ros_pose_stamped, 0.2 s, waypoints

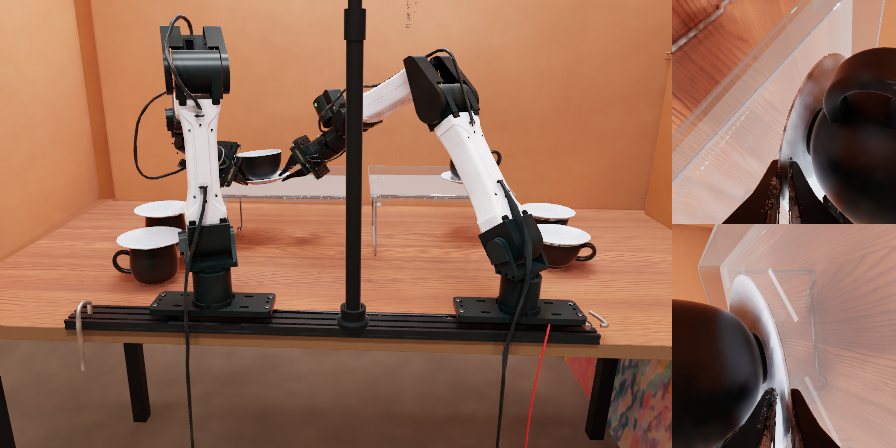R 418 184 166, 22 78 -58, -15 -56 -81, 6. L 381 275 162, 67 -44 -60, 53 -29 80, 7. Camera -806 8 443, 95 5 -31, 5 -100 0
right_pose: {position: {x: 0.4176, y: 0.1845, z: 0.1656}, orientation: {x: -0.882, y: 0.118, z: -0.066, w: 0.452}}
right_gripper: {position: 0.0065}
left_pose: {position: {x: 0.3806, y: 0.2749, z: 0.1618}, orientation: {x: 0.777, y: 0.442, z: 0.201, w: 0.400}}
left_gripper: {position: 0.0074}

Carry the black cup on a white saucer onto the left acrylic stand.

right_pose: {position: {x: 0.4223, y: 0.1873, z: 0.1521}, orientation: {x: -0.881, y: 0.094, z: -0.072, w: 0.459}}
right_gripper: {position: 0.0000}
left_pose: {position: {x: 0.3896, y: 0.2777, z: 0.1653}, orientation: {x: 0.783, y: 0.413, z: 0.233, w: 0.402}}
left_gripper: {position: 0.0000}
